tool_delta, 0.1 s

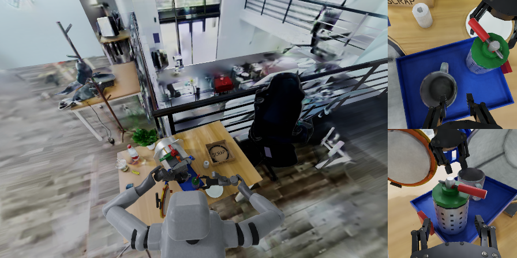R 40 1150 432, -96 25 6, 7 0 100, 72. L -100 1126 457, 52 82 24, 42 1 -91, 34. Camera 1292, -1 76 65, 100 1 0

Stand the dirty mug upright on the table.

R502500528500500500501 L500502526499500500499
